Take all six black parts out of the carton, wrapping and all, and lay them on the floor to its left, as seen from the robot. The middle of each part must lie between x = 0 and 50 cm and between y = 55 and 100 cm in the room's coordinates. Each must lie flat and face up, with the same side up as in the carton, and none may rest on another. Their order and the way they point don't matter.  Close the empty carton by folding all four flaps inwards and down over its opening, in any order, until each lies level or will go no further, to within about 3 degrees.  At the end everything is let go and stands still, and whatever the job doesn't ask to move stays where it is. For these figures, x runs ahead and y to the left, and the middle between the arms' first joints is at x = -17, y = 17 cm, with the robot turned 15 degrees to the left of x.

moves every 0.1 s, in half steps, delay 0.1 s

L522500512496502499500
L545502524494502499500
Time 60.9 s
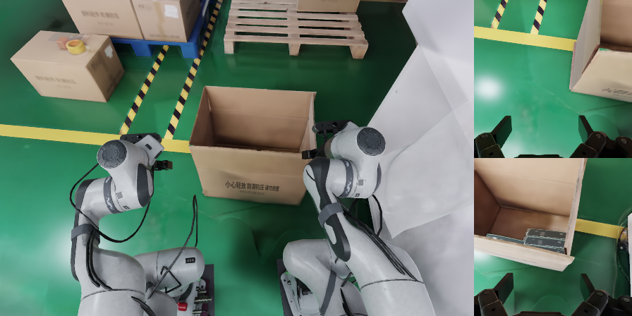C555 R575695388495587549600501508088e570650236 L424699378496589545600502505088e450647231

L587502547486506500500
L626500570482506497500
L650498588478508496500
L660500596474508496500
L662502600472508495500
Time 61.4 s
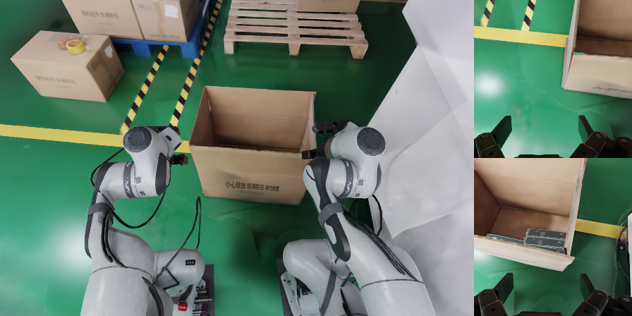C555 R575695388495587549600501508088e570650236 L440700386496592539600504501088e448640239

L662502600470508495500
L662502596468506495500
L663502594468506495500
L663500594468506495500
L663500592470506495500
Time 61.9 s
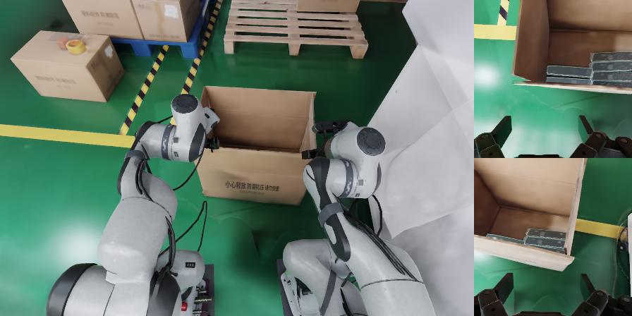C555 R575695388495587549600501508088e570650236 L467701401498597526600504495088e448626266

L663502592470506495500
L661506592470506497500
L640544574470506499500
L618580556471506501500
L585602534475506504500
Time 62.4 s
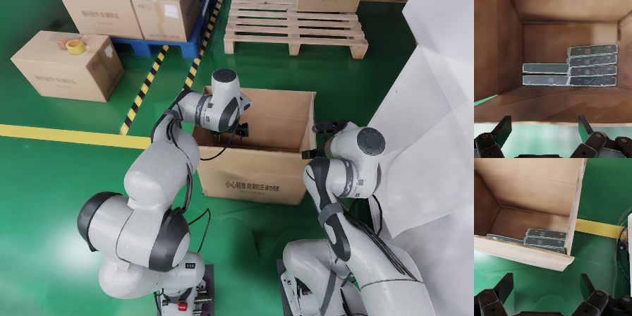C555 R575695388495587549600501508088e570650236 L496705415502599510599500489088e450622295

L560604516479504505500
L531580483487502504500
L513556460
L499532431
L491518405506498503500
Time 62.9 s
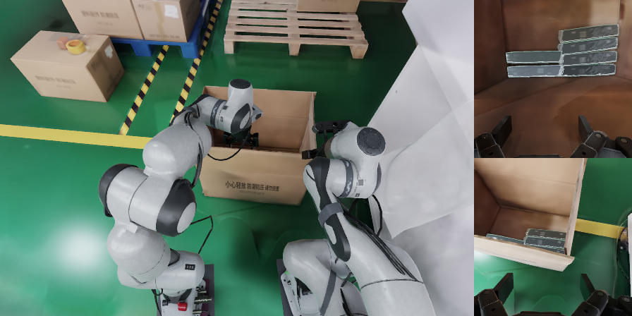C555 R575695388495587549600501508088e570650236 L505724414501600497599499486088e451624310

L486518388506498501500
L484522380506498499500
L481538381508498499500
L480550387508498499500
L482564402506500499500
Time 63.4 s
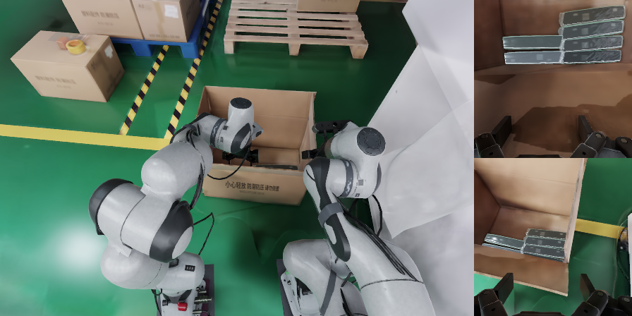C555 R575695388495587549600501508088e570650236 L503731397499600497599500486088e451622298

L482570414506500499500
L490518464506498499500
L499462508507498497500
L508406550507498497500
L512372575
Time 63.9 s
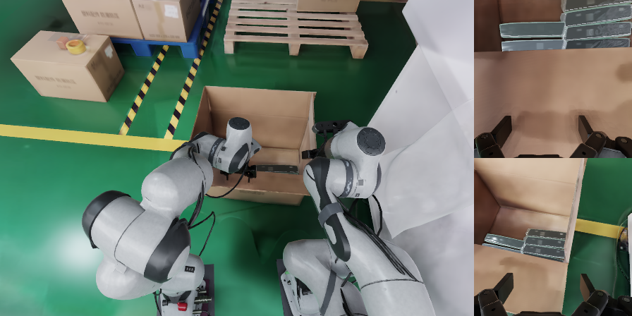C555 R575695388495587549600501508088e570650236 L502738388499600498599501486088e451622292

L511368595500512500500
L508378609498524502500
L509432617493550503500
L512482622491570505500
L514524622489584506500
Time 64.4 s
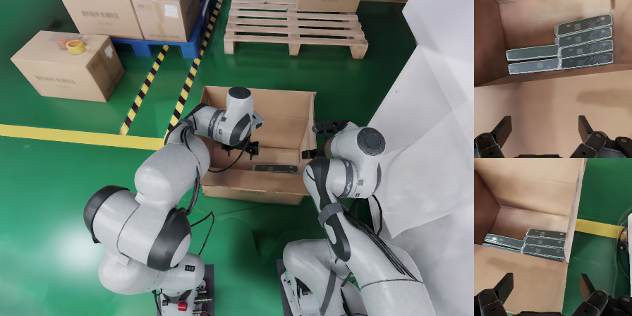C555 R575695388495587549600501508088e570650236 L504717404501600502596500473088e451622298

L516542620487590506500
L517544618488594508500
L515540618488594508500
L515534618490596509500
L517532616492596509500
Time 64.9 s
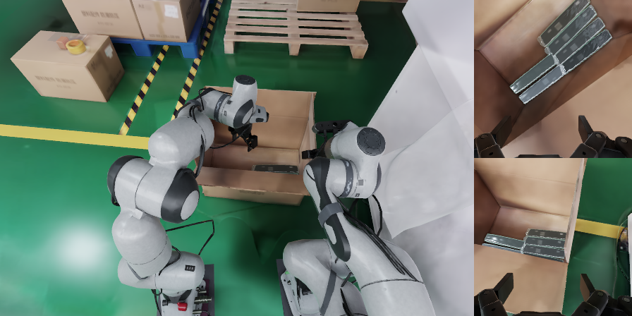C555 R575695388495587549600501508088e570650236 L506725424497600498567501426088e452628321

L518526600495582507500
L518520584495568507500
L514510559495548505500
L512502540497536506500
L506494525497522506500
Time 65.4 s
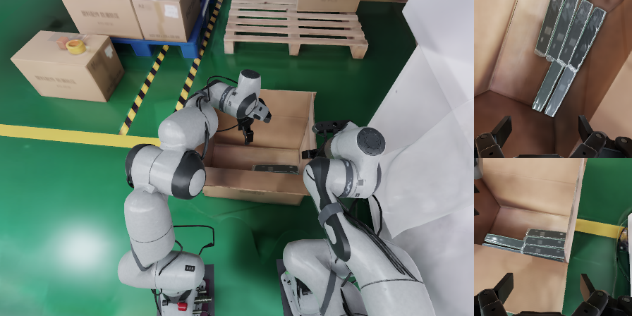C555 R575695388495587549600501508088e570650236 L508731439494600498529500404088e454637337

L502490512499514506500
L501488506499508506500
L499488504499506506500
L498490502499506506500
L498490502497504506500
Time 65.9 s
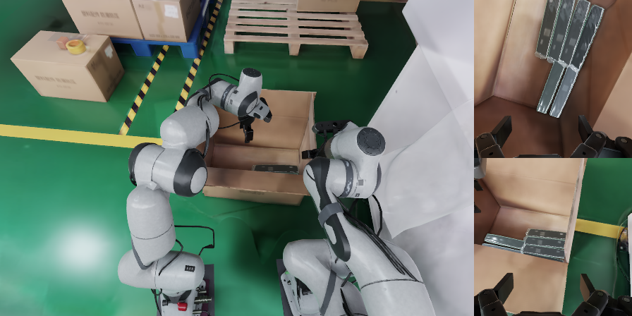C555 R575695388495587549600501508088e570650236 L509731441493600499523500403088e455639339

L500492502
L502496502
hold
hold
hold
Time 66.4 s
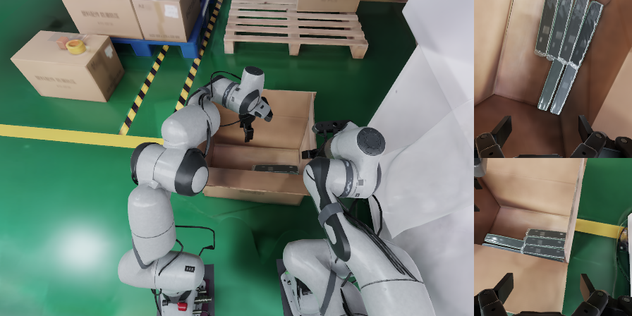C555 R575695388495587549600501508088e570650236 L509730441491600498521500402088e455639340

hold
hold
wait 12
L492528499498506502474
L484556499495510503474
L475600502493518505477
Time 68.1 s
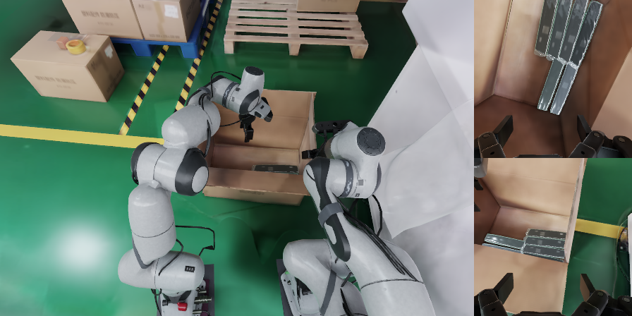C555 R575695388495587549600501508088e570650236 L508731441490600497520499402080e455640341

L468634507491522507486
L467656513491524507500
L469664517491526507500
L471664517491526507500
L473660518491526507500
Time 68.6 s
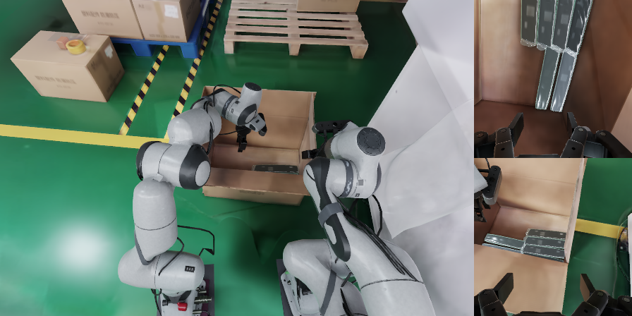C555 R575695388495587549600501508088e570650236 L502754440483598491507492401061e456647348

L479658517493524505500
L485656516495522505500
L491656515497520506500
L496658513497518504500
L502650512500514502500
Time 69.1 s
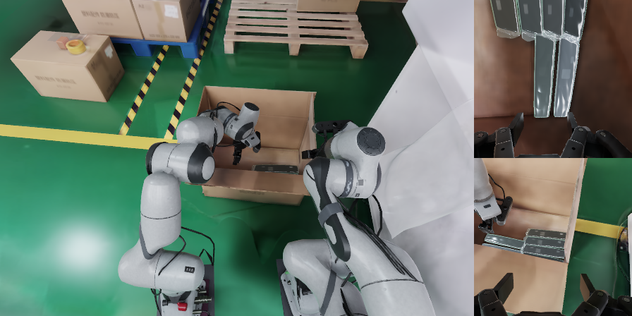C555 R575695388495587549600501508088e570650236 L496782439476596487494485401061e457658357

L504642513502512502500
L506616515502510500500
L508594515502508500500
L509566518504506499500
L509546520504504499500
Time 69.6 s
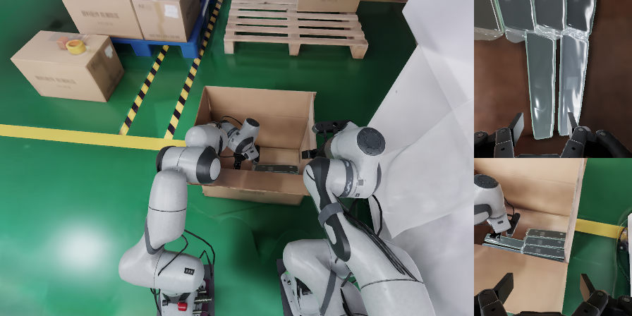C555 R575695388495587549600501508088e570650236 L495803437474595485489482402061e460670363

L507528519504504499500
L507518517
L505514517
L504514515
L504514513
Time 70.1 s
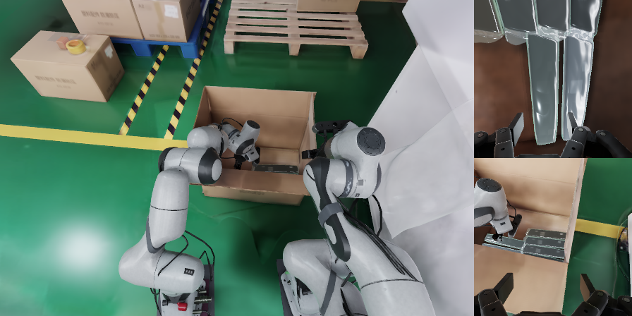C555 R575695388495587549600501508088e570650236 L495806438473595486488482402061e461673364

L504516511
L505514509
L503512507
L501506504
hold
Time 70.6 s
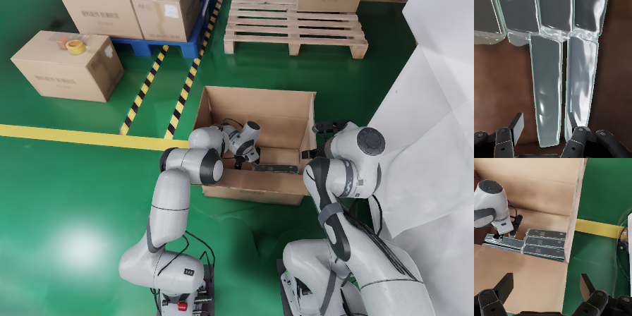C555 R575695388495587549600501508088e570650236 L496808439474596487487484402061e462674365

hold
hold
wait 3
L497528491
L496560485
L495584483
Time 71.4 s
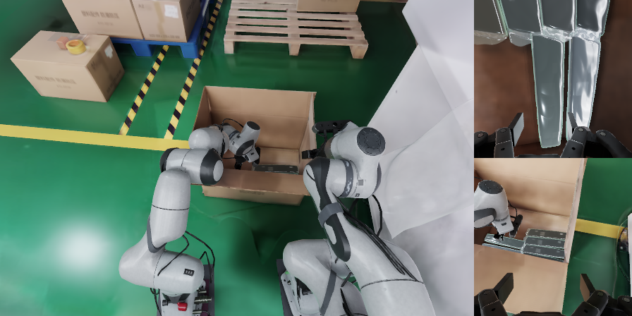C555 R575695388495587549600501508088e570650236 L496809440474596488487484402061e462676365

L497598481
L500588488
L503574494
L504552503
L505540507
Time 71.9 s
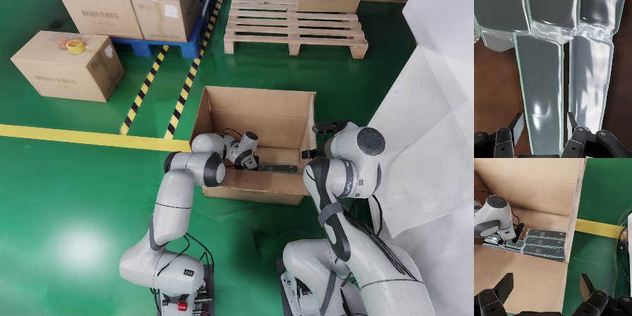C555 R575695388495587549600501508088e570650236 L495825436474596487485483403061e463683367

L505528509504496501500
L505522507504496501500
L503516507504496503500
L503510505504494503500
L503506505502494502500
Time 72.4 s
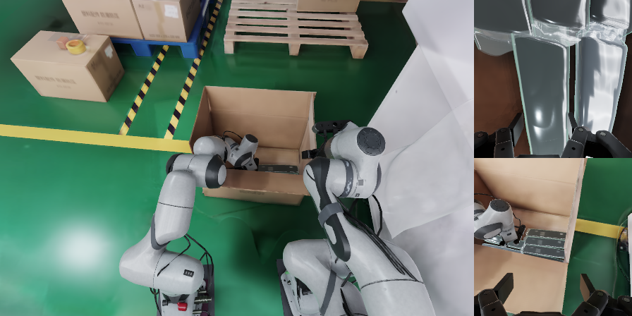C555 R575695388495587549600501508088e570650236 L495829437474596488484483403061e464687368

L504504503
L502504502
hold
hold
hold
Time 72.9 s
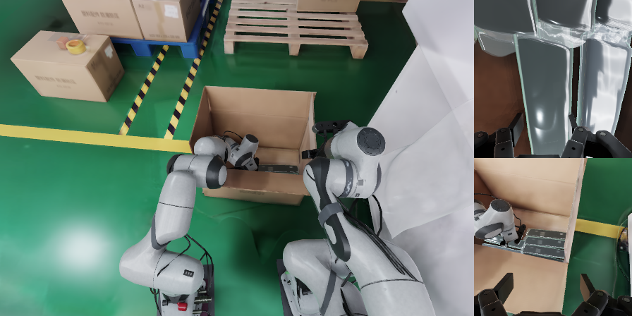C555 R575695388495587549600501508088e570650236 L495830437474596488486484402061e464688368

hold
hold
L496496497
L496496497
L496496497
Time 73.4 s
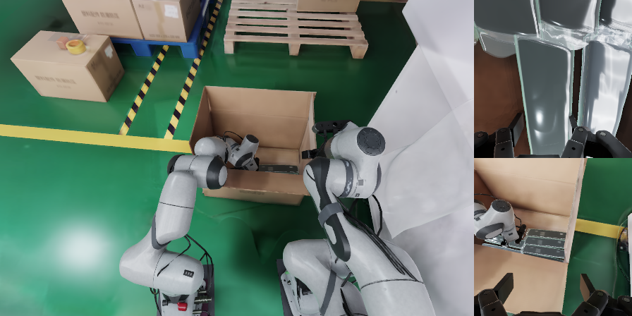C555 R575695388495587549600501508088e570650236 L495830437474596488487484402061e464689368

L498498498
hold
hold
hold
L500498498500502500460
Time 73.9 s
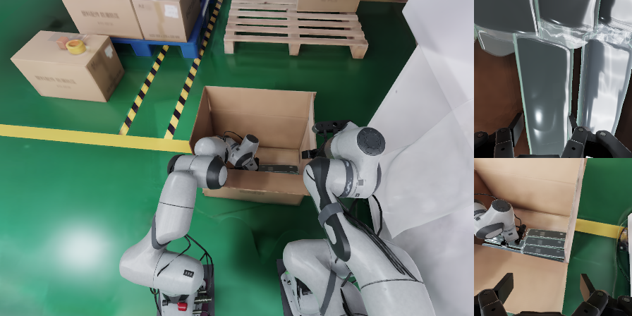C555 R575695388495587549600501508088e570650236 L495830437473596488487484402061e464689368

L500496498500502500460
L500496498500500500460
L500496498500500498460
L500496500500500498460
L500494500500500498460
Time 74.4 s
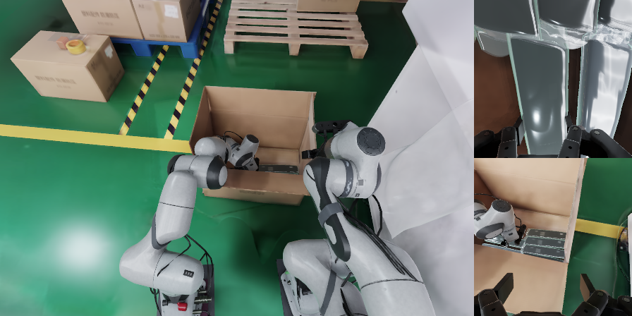C555 R575695388495587549600501508088e570650236 L495830437473596488487484402052e464689368

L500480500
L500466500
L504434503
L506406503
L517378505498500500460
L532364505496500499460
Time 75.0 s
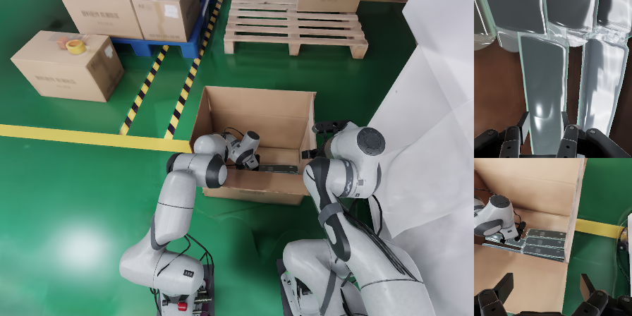C555 R575695388495587549600501508088e570650236 L496822440473596490487486402041e464684367

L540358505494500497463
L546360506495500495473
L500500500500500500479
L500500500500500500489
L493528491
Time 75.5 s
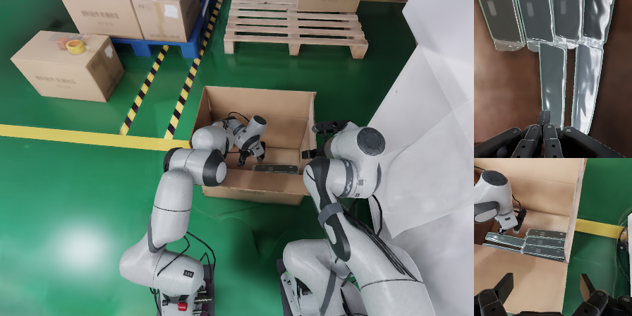C555 R575695388495587549600501508088e570650236 L501801444471595491487487402001e465674363

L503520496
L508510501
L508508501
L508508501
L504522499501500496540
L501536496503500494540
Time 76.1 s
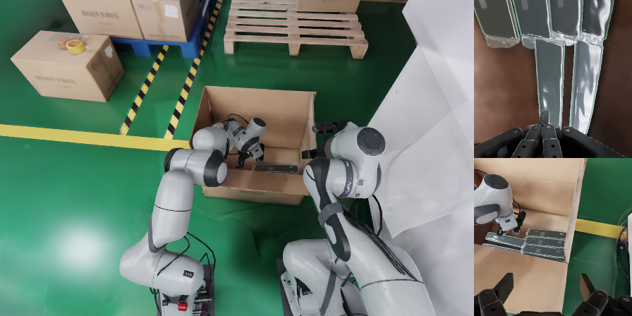C555 R575695388495587549600501508088e570650236 L499803443470595491487486402001e465675364

L495556491503500494540
L490572486503500494540
L488580484503500496540
L488584486505500497537
L492584488505500497528
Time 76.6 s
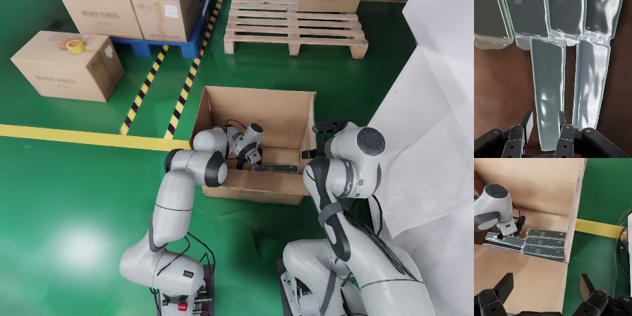C555 R575695388495587549600501508088e570650236 L498812441472596492486487402042e465678365

L495582491504500499519
L499574496504500499511
L502568500
L503556507
L504546511
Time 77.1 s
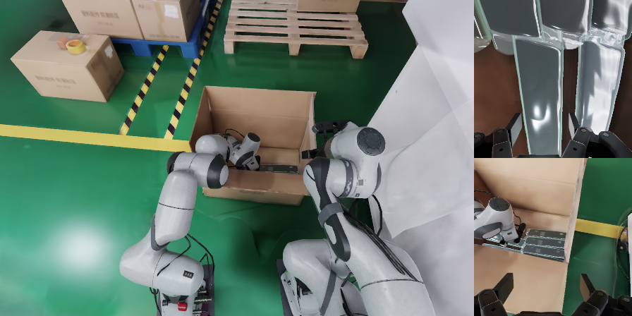C555 R575695388495587549600501508088e570650236 L496825438473596492486487402066e466684366

L506536513
L506530513
L506522513
L504518513
L504514515
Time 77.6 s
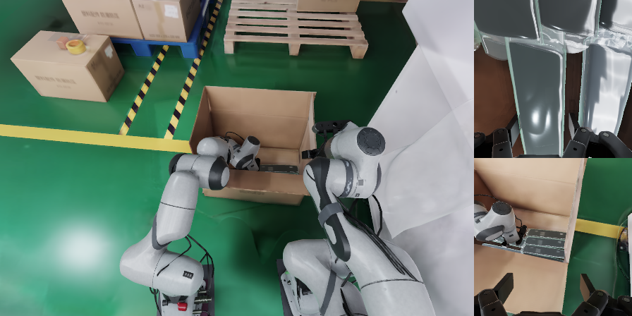C555 R575695388495587549600501508088e570650236 L496830438473596492486488402066e466687367

L504512513
L504510513
L502510511
L503510509
L503508507
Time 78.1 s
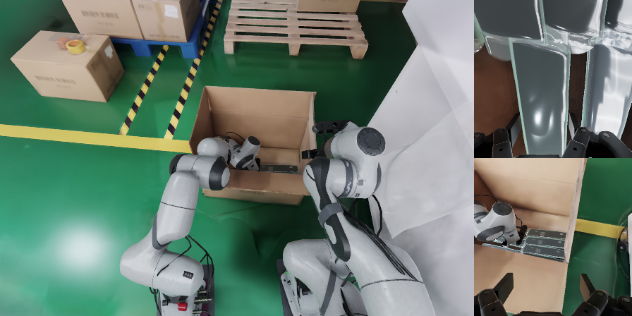C555 R575695388495587549600501508088e570650236 L497831439473596493486489402066e466688367

L501506504
hold
hold
hold
hold
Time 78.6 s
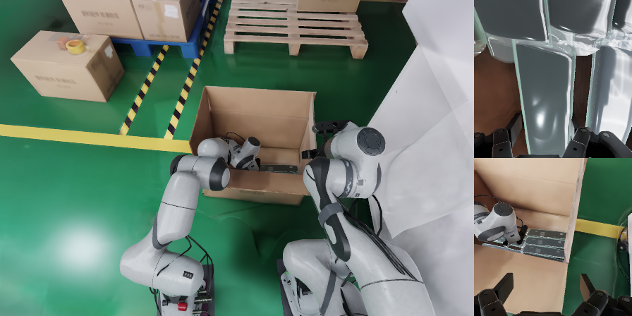C555 R575695388495587549600501508088e570650236 L497832439473596494486490402066e467689367

hold
L500498498500500500460
L500496498500500500460
L499498496500500502460
L497500491498500502460
L497498491498500502460
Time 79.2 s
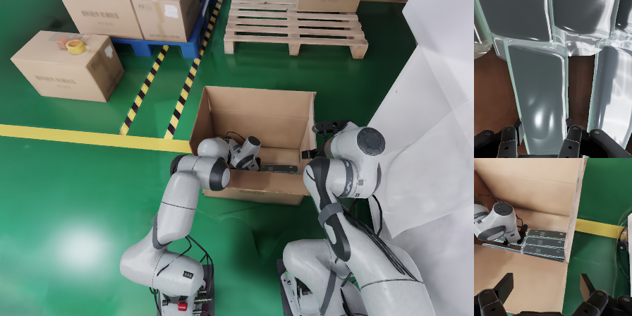C555 R575695388495587549600501508088e570650236 L497831440473596495486491401052e467689367

L497498491498500502460
L497484491498500502460
L497470491
L499436496
L502404498
L514366500
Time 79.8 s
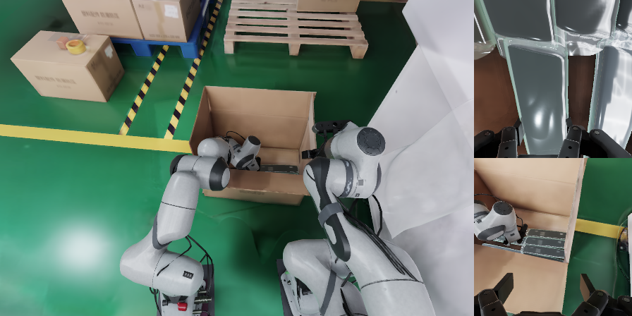C555 R575695388495587549600501508088e570650236 L498830442474596495486492401052e467688367

L525344498
L532332493492500501490
L534332489492500501490
L531334485490500500490
L529338483490500500490
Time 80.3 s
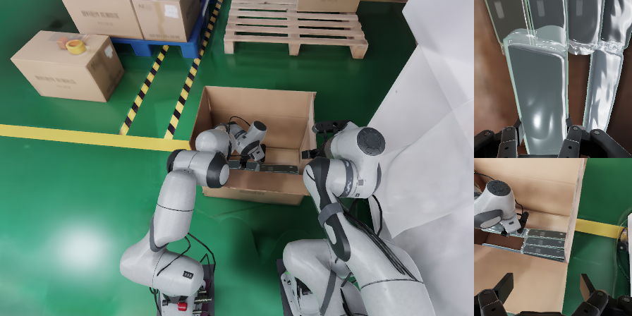C555 R575695388495587549600501508088e570650236 L504805448473596498487494401052e467676364

L525340482488502500490
L523340484488502500490
L519348481488502498490
L515356480490502498490
L510380475488502498490
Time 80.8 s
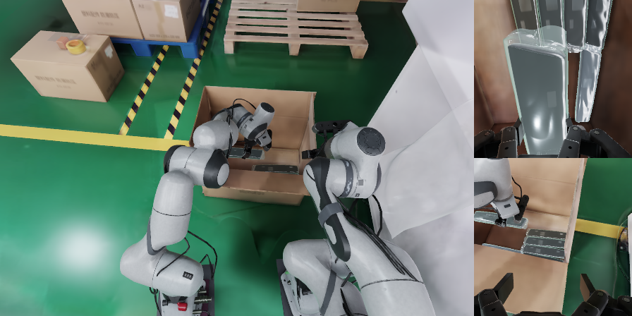C555 R575695388495587549600501508088e570650236 L509778450472596498487494401052e467666359

L507402473488502498490
L503430472488502498490
L503450472488502498490
L501468472488502498490
L503478472488504496490
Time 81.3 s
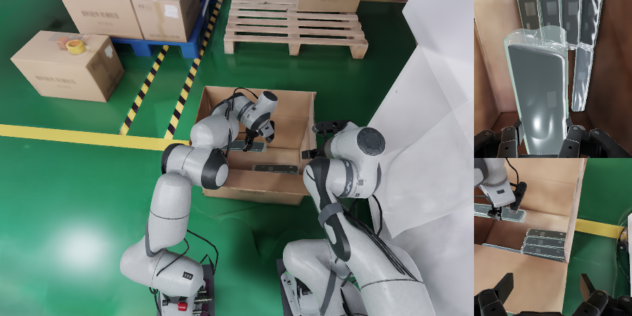C555 R575695388495587549600501508088e570650236 L510764450471596498488494401052e467661356

L502482474488504496490
L502482474488504496490
L500482474490502496490
L500482474490502496490
L500482478492502499490
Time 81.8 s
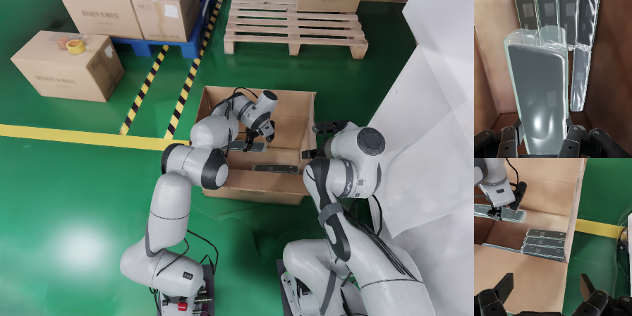C555 R575695388495587549600501508088e570650236 L510764449472596496487493401052e467660356

L499486484494502499490
L498492489
L497498493
L496504497
L496504497
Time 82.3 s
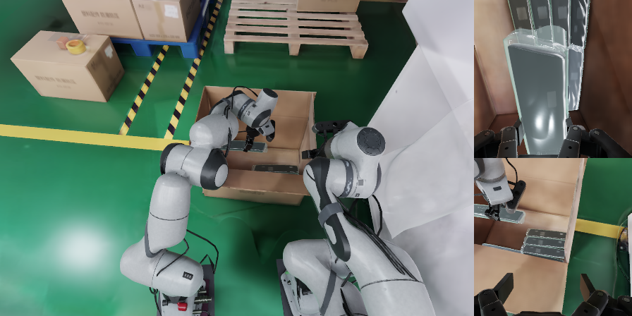C555 R575695388495587549600501508088e570650236 L510761447473596494486490402052e467659355

L496504499
hold
hold
hold
L504498503
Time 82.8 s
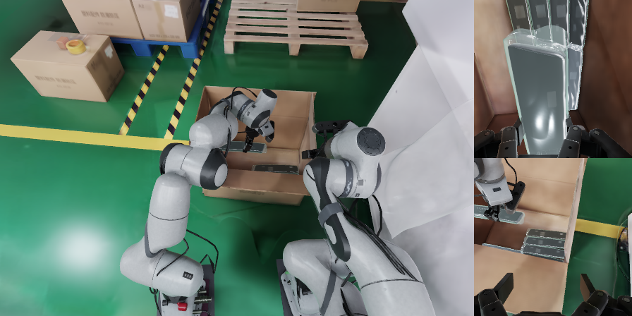C555 R575695388495587549600501508088e570650236 L510762446472596493487489402052e467659355

L504500503
hold
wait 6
L502470502
L502438502
L500376498
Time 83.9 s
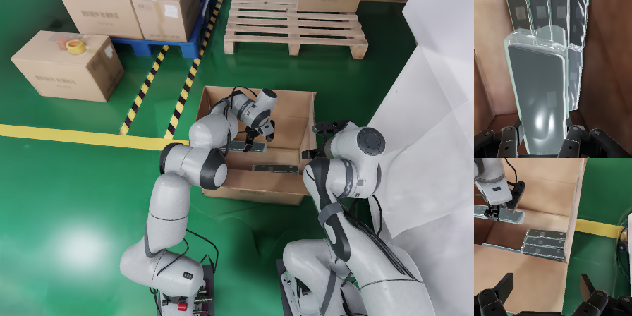C555 R575695388495587549600501508088e570650236 L510761447473596494486490401052e467658354

L498326489
L495290483
L493276481
L486280477
L481290479
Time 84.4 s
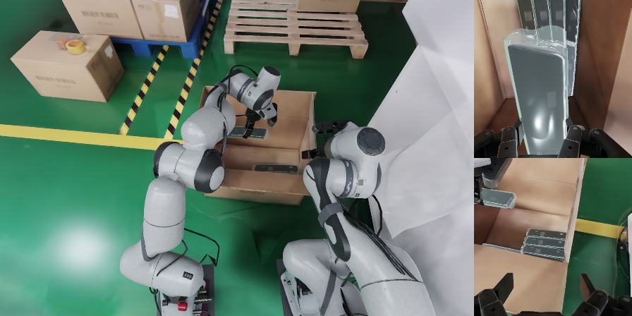C555 R575695388495587549600501508088e570650236 L509729446473596496487492401052e465649348

L443316474494500501490
L411340473494500501490
L361392469494500499490
L323432465494500499490
L296472458492500499490
